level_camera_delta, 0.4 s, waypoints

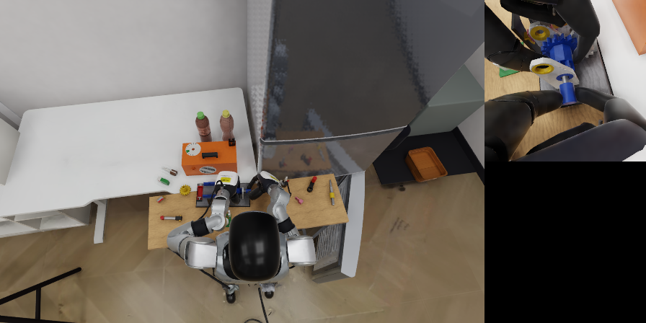R 21 1071 414, -73 67 -10, 13 27 95, 17, tips -19 111 182, -19 139 194, -18 101 111, -38 101 107, -57 105 101. L -25 1070 412, 39 92 3, -2 -3 100, 29, tips 10 103 188, 12 146 196, 12 102 112, 31 108 109, 50 113 101. Camera 1120, -1 89 46, 100 1 0

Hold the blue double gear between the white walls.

R498501498494500500483t500500500i500500500r500500500 L500500500500500500471t500499500i500499500
